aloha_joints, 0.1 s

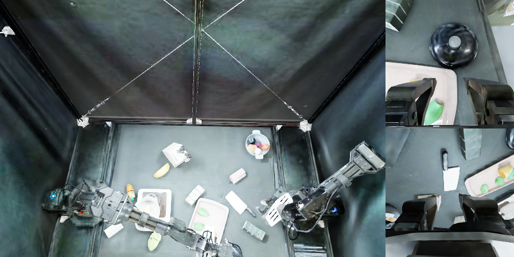R joints 37 -47 62 -28 63 -82, -19 -282 137, 21 43 -88, -67 72 19, 29. L joints -19 35 -14 2 44 -9, -189 -85 73, -12 -42 -90, -98 22 3, 41. Camera -228 13 1254, 45 -1 -89, 2 -100 1
[-0.325, 0.607, -0.249, 0.030, 0.770, -0.156, 0.64, 0.638, -0.815, 1.086, -0.493, 1.096, -1.434, 0.45]

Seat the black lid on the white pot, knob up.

[-0.328, 0.621, -0.292, 0.010, 0.752, -0.097, 0.65, 0.647, -0.798, 1.073, -0.489, 1.101, -1.425, 0.46]
